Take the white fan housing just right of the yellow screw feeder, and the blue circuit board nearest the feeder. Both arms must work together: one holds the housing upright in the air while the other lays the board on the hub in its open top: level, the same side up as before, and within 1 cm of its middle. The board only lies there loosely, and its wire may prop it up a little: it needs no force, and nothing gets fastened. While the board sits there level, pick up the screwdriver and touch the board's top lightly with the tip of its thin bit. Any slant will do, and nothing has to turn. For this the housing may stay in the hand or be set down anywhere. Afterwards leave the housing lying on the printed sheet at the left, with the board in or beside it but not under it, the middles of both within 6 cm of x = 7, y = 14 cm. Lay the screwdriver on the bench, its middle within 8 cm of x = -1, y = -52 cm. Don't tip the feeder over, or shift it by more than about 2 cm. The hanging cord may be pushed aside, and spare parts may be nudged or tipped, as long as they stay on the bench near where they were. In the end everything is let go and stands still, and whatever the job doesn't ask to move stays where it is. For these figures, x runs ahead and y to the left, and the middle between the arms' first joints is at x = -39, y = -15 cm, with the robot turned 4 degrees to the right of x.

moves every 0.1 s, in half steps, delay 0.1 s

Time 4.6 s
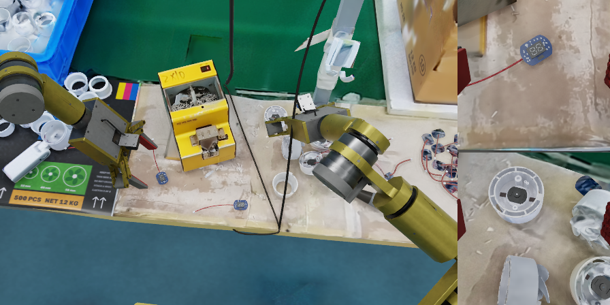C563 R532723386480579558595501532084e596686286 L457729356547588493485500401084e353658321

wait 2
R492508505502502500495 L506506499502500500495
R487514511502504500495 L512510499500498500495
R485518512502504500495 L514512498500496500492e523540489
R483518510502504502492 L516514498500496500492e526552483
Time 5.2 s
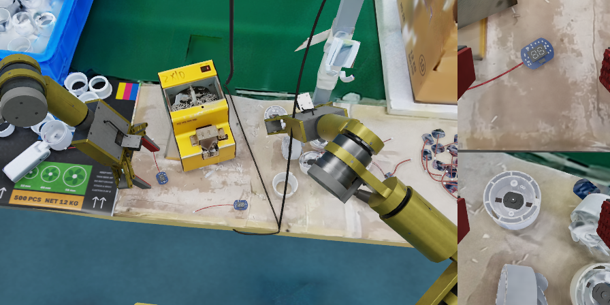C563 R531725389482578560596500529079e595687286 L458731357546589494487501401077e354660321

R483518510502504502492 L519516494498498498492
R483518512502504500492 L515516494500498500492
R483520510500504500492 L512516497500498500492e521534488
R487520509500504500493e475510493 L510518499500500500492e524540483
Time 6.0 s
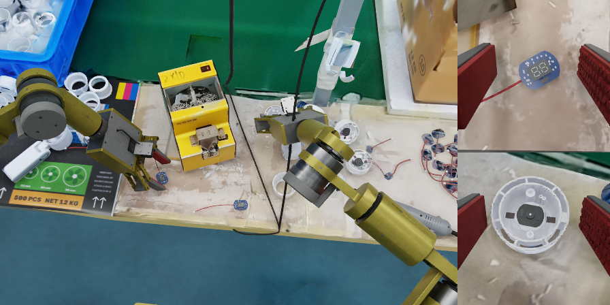C563 R526734393484577562597500525062e588689284 L463737356547588495489500401051e361672317

R500520502 L502508498500500500492e515524486
R500516500 L502508498500500498494
R500510500500500500495 L500504500500500500492
R500504500500500500495 L500502500500500500492
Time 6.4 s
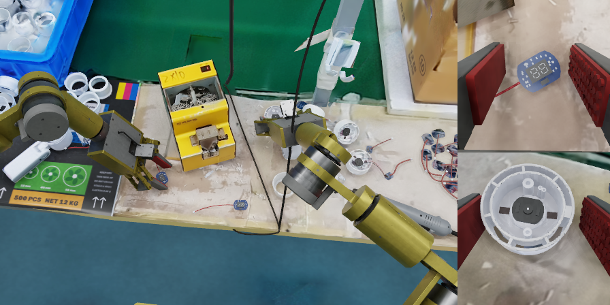C563 R526737393484577562597500525061e588690283 L463738356547588495489500401043e363675315

R500500500500500500492 L500500500500500500492
R500500500500500500492 L500500498500500500492
R500500500498500500492 L498498498500500500492
R500500500500500500492 L498498498500500500492
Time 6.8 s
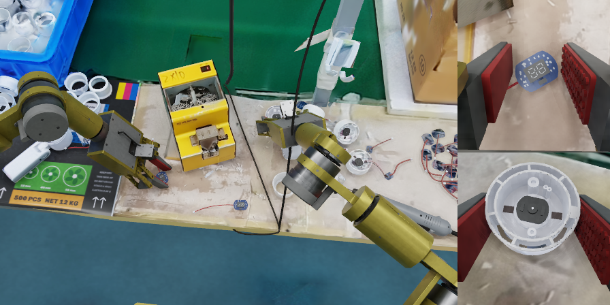C563 R526737393484577562597500525051e588690283 L463737355547588495489500401034e362675315

R500500500500500500492 L498500500500500500495
R500500498498500500495 L500500500500500500495
R500498500500500500495 L500500500500500500506
R502492498500500500506 L498490500
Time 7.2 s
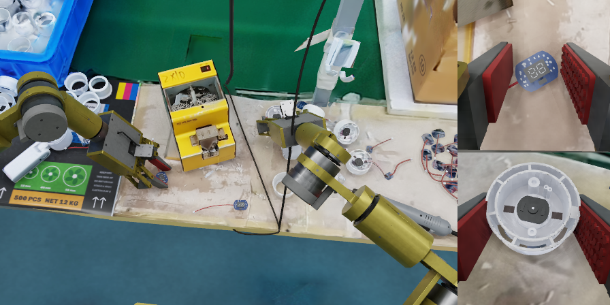C563 R526737393484577562597500525050e588690283 L463737355547588495489500401033e362674315

R504482496 L496480500
R504478496 L496474500
R504476498 L494474501
R506476495 L494474501
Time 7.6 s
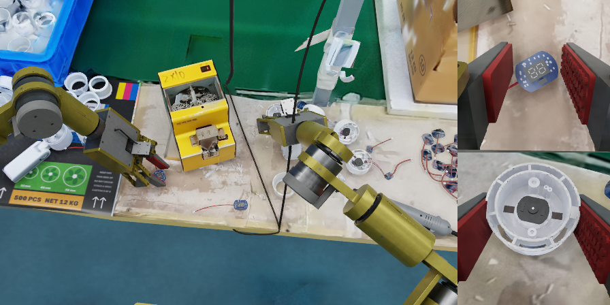C563 R526733392484577562597500525050e589689284 L462733355547588495489500401033e361673316

R508478495 L494474497e500498502
R510480495498498500500 L493474495e500500500
R511480493498494498500 L493476493
R511480493496492498500 L493478491500498500500
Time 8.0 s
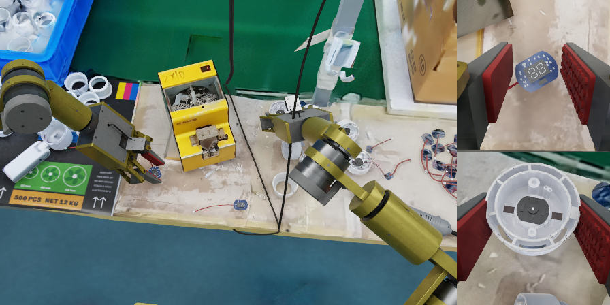C563 R528728391483578561596500527050e591688285 L460727354547588495489500401033e360672316

R513482493494492499500 L493476491
R515482494494490497500 L493478489500498500500
R517482494494490497500 L493478487
R517482494496492498500 L493478487500498500500
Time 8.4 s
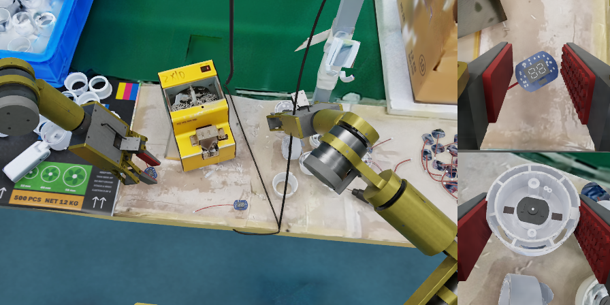C563 R531725389480581555594500534050e595684288 L459723351547588496490500400033e358671316

R517484492496492498500e538472518 L493478489
R517484492494490497500e543464523 L493478487
R519482494494490497500 L493478487500498500500
R517482494496492498500 L493480487
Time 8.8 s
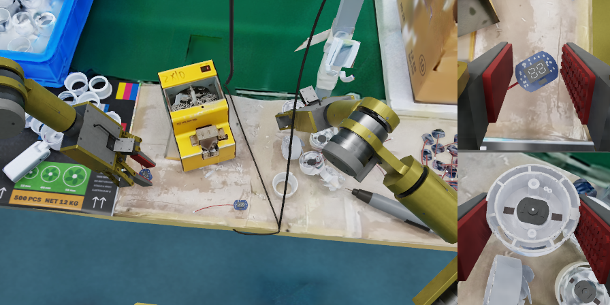C563 R535722387478584550591500541050e601678292 L457718348547588496492500400033e356670316

R517484492496492498500 L493480487500498500500
R517484492494490497500e541456522 L493478487
R517482494494490497500e545448523 L493478487500498500500e482482504
R524482495496492496500 L493478489e480480504
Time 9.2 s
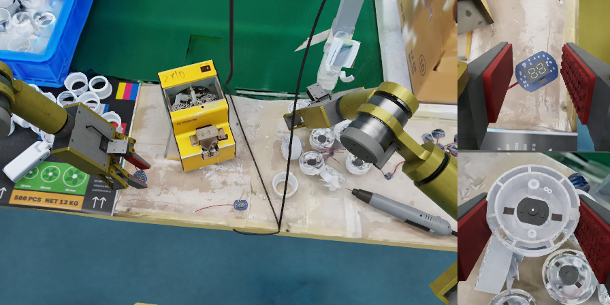C563 R538718385476586545588500547050e607672295 L455713345547588497494500400033e354668316

R519482494494492497500 L491478489502498500500
R515484492494492497500e528460513 L493478487
R515482494496492498500e534458512 L493480487500498500500
R511492495498494498500 L497490494
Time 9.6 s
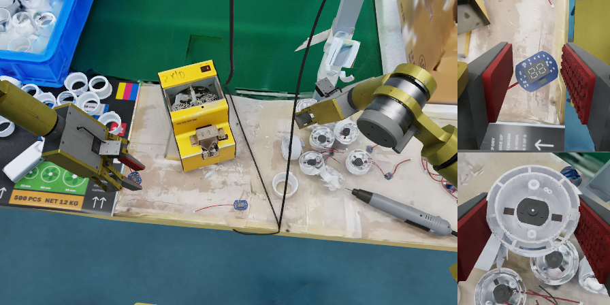C563 R542715384475588540585500553050e612665297 L454709342547588498495500400033e352666317

R504498500
hold
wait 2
R492490485496500500500e502494502
R474466445490498503500e507478509
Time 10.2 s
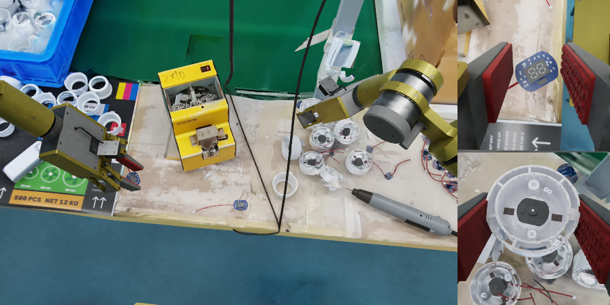C563 R542714382475589538585501553050e614661299 L454708342547588498495500400033e351665317

R460440394482494504500e514460515
R467428349477488496500e516446518
R488426322477486488500e516436518
R518436319478484480500e516434516
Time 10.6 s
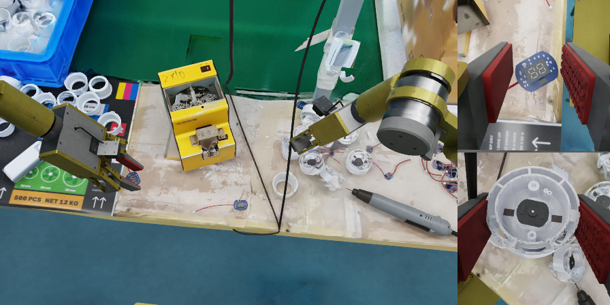C563 R536700351475595521581508558050e617652302 L454708342547588498495500400033e351665317

R544450336483484476500e513440513
R557462375491488475500e513450507
R540480429496492484500e508470503
R515492476499496494500e504490500
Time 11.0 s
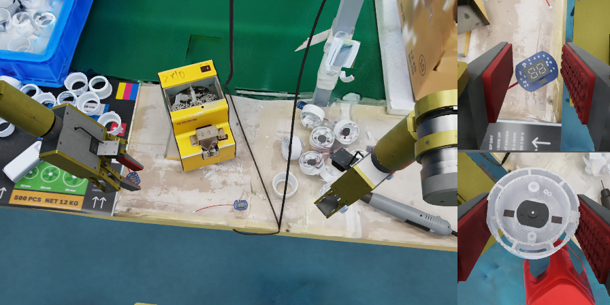C563 R546692323490599511576501565050e619642304 L454708342547588498495500400033e351665317

R504498496
hold
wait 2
R494504503e498504500
R475514511501498506500e488518501
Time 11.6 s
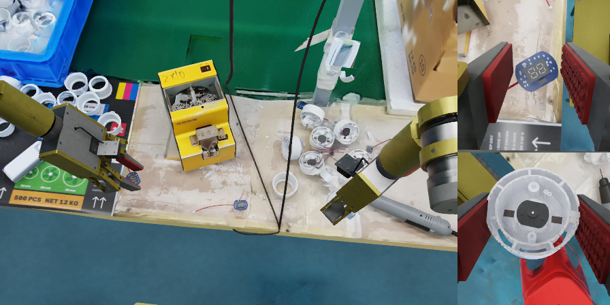C563 R547692323491599510576500565050e618643304 L454708342547588498495500400033e351665317

R452526519501496510500e478538500
R430540526503496512500e462552500
R411550530506496515500e453566497
R397558532506494517500e443578492
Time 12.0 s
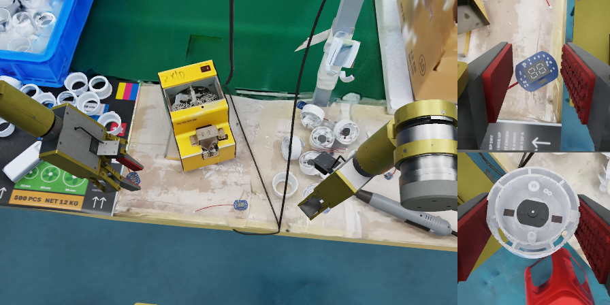C563 R533700329482597513574505567050e611653303 L454708342547588498495500400033e351665317

R387562531506492519500e434586483
R377566530508492519500e427590474
R374564526512492519500e422588466
R373558518514494519500e419588457
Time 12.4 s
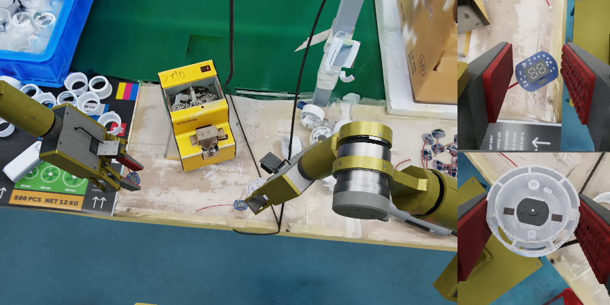C563 R506713337467592520569510572050e597671298 L454708342547588498495500400033e351665317

R379552515516494516500e416580449
R384544509516492514500e417572443
R394534504515494512500e421560440
R401526501515496510500e425550440
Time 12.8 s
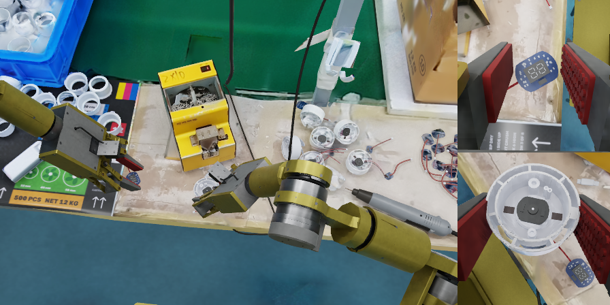C563 R481723341456584530565507576050e580686287 L454708342547588498495500400033e351665317

R413516498515496508500e431540443
R427508496515496506500e442532448
R443504496513496505500e455522457
R461502496508498503500e468516467
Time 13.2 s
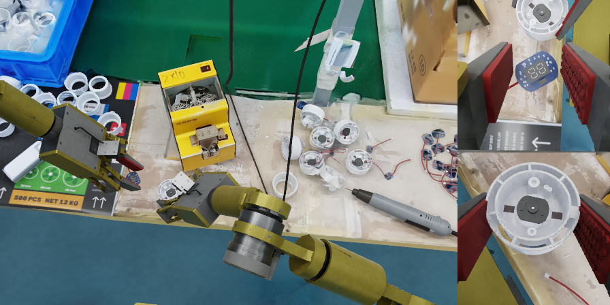C563 R466725341450578538562501578050e568693277 L454708342547588498495500400033e351665317

R477500496e482508482
R490500497e493504493
hold
hold
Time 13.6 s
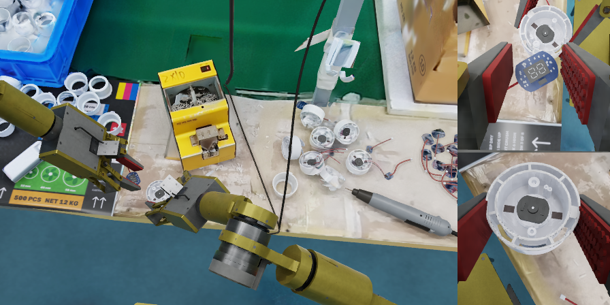C563 R462725341450577539562501578050e564694274 L454708342547588498495500400033e352666317

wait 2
L522514498e513504505
L565542491e538510512
L571548488e542510514
L533524490e521506506
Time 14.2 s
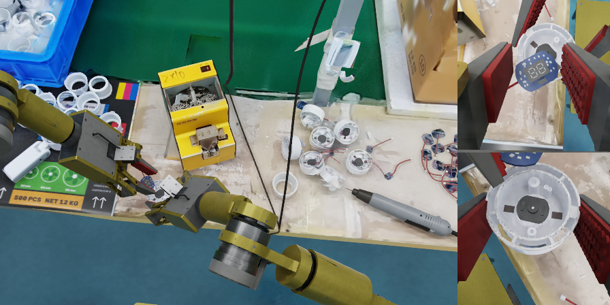C563 R462725341450577539562501579050e564694274 L463715341547588498496500400033e356667318

L506506497
hold
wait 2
L501502494
L503504492
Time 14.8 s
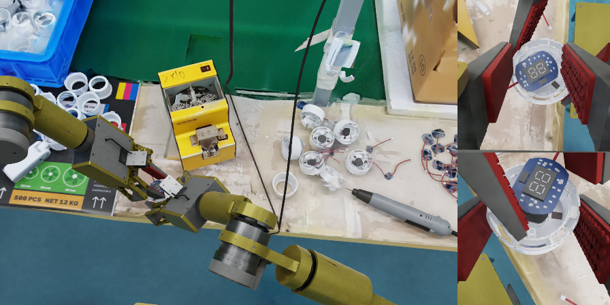C563 R462725341450577539562501579050e564694274 L464715341547588498496500400033e358668318

L501506494
L502506496e515528488
L500506498e519532486
L504506498
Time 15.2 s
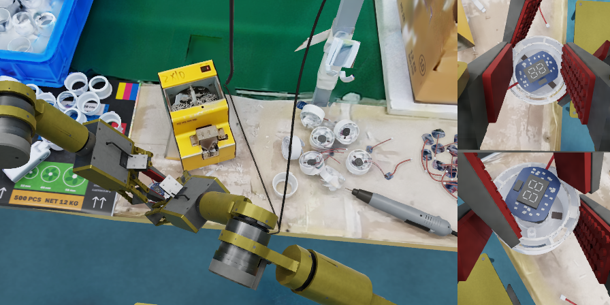C563 R462725341450577539562501579050e564694274 L465717340547588498496500400033e359670317

L502504500500500500514
L500502500500500500505
hold
hold
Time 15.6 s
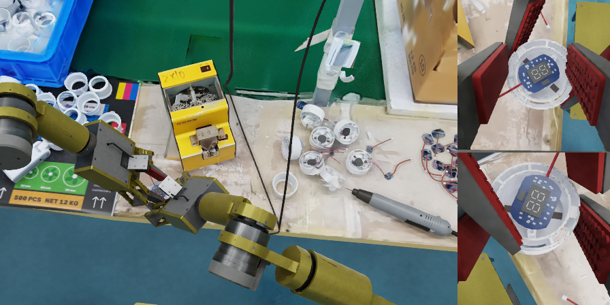C563 R462725340450577539561500579050e564694274 L465717340547588499496500400040e360672316

hold
hold
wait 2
L496492502
L492484505
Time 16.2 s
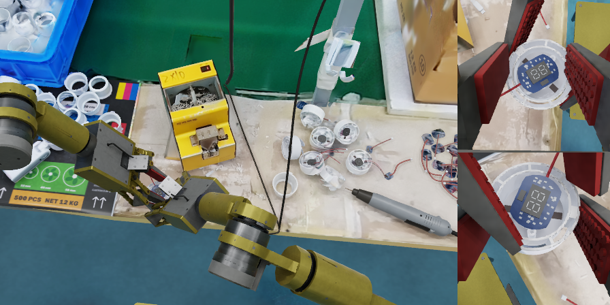C563 R462725340450577539561500579050e564694274 L465717340547588498496500400038e360672316

L493480509
L491480509e504500502
L489480509500500500507e504500500
L489482509500500500507
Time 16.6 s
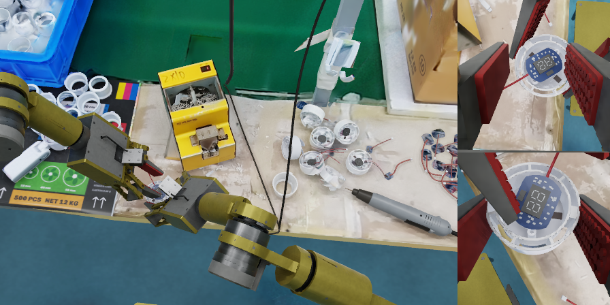C563 R462725340450577539561500579050e564694274 L462713341547588498496500400039e360670317

L487484511500500500511
L487486511500500500508
L493492507500500500506
L498498502
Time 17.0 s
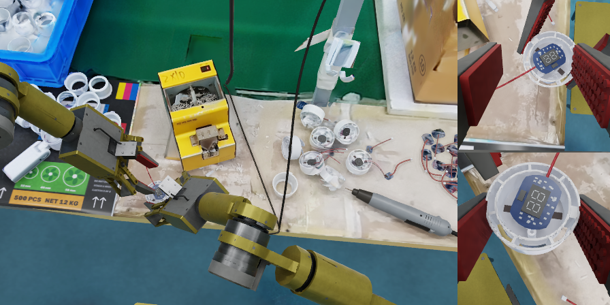C563 R462725340450577539561500579050e564694274 L460710343547588498495500400048e359669318

hold
hold
R500512500
R500522500
R502526500e527500511
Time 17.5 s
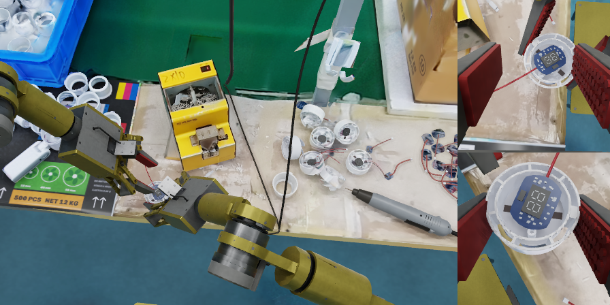C563 R462726340449577539561500579050e565695274 L460710343547588498495500400048e359669318

R502528500e527500509
R504528502
R500526500
R500524500
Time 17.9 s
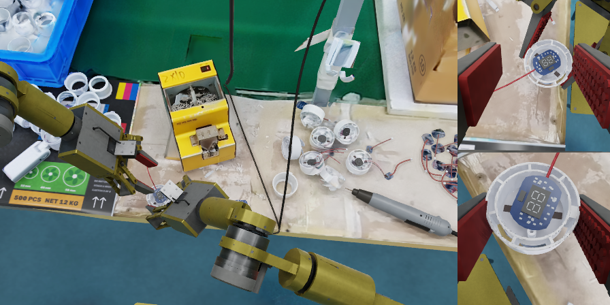C563 R462732341449577539562501579050e568695274 L460710343547588498495500400048e359669318

R502522500
R502516500
R500512500
R500510500
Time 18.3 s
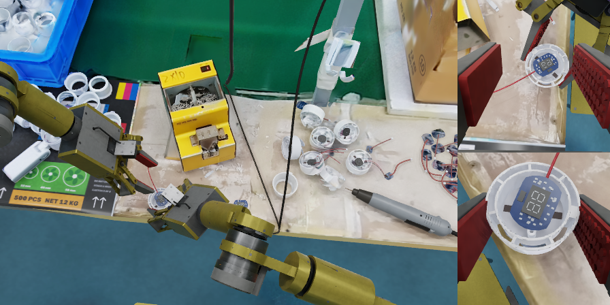C563 R462736341449577539562501579050e568696273 L460710343547588498495500400048e359669318

R500510500
R500506500502498500517
R500502498502498500517
R500502498500500500514
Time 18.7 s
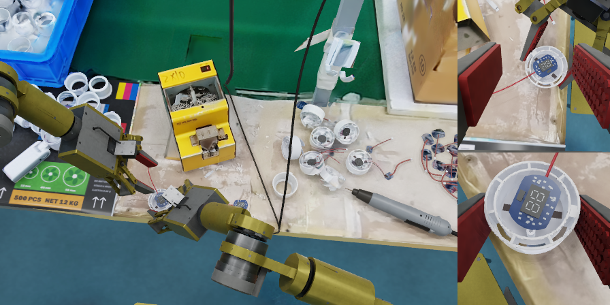C563 R462737341449577539561500579063e569697272 L460710343547588498495500400048e359669318

hold
hold
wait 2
R506492497
R511484493
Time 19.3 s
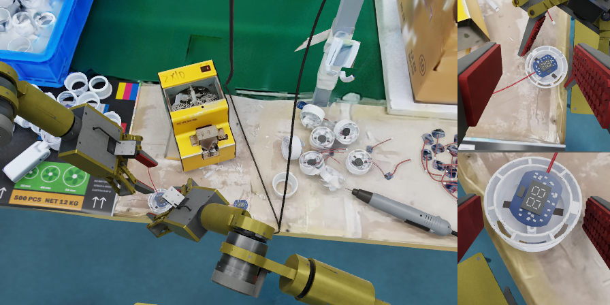C563 R462736340449577539561500579066e569697271 L460710343547588498495500400048e359669318

R511482491
R511482491
R507478493
R506476495
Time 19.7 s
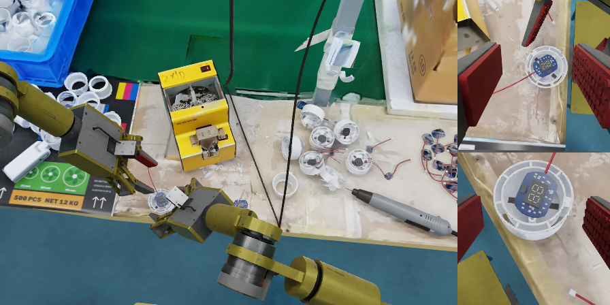C563 R465733338449577539561500579066e570697271 L460710343547588498495500400048e359669318

R502476498
R502476500
R500476500
R500476500
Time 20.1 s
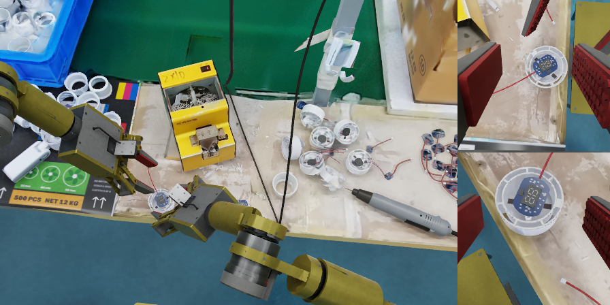C563 R466728338450577540562500579066e569697272 L460710343547588498495500400048e359669318

R500486500
hold
hold
hold
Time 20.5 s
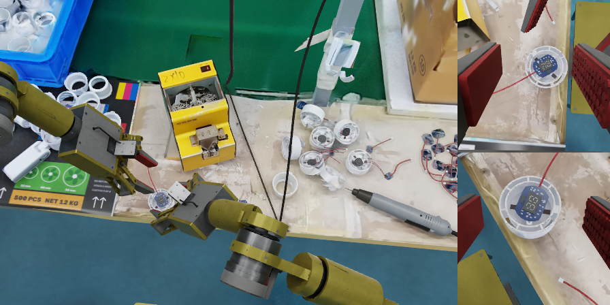C563 R466726338450577540561500579066e569695274 L460710343547588498495500400048e359669318

R506500499496502500500e502498504
R524498501488508497500e506488519
R549492503479516494500e513474541
R568482500473524493500e520462556
R586472497469528489500e523448566
